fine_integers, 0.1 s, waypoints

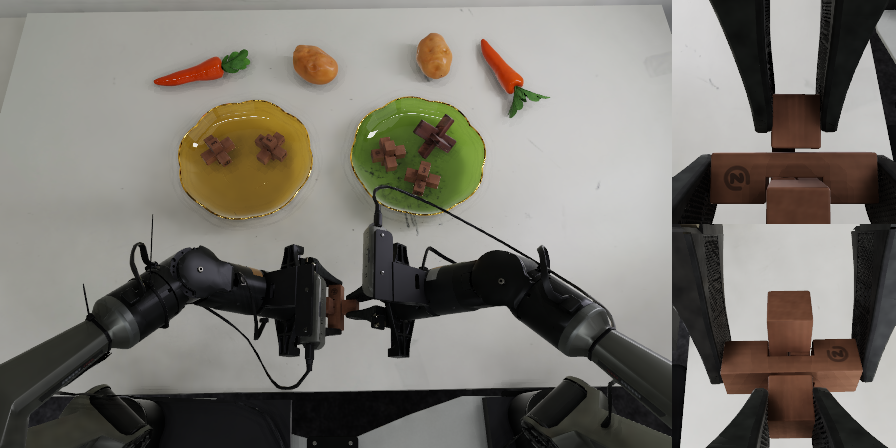R 146 -30 170, 3 70 -71, 100 -4 0, 18. L 148 4 156, -2 -73 -69, -100 3 -1, 61. Camera 0 0 850, 37 -1 -93, -2 -100 0
14604,-3047,17006,-18057,-17318,-7474,1750,14802,401,15618,17079,-17725,7464,6058

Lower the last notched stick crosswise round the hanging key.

14479,-3043,17107,-18050,-17291,-7486,312,14967,466,15843,17121,-17758,7427,8618
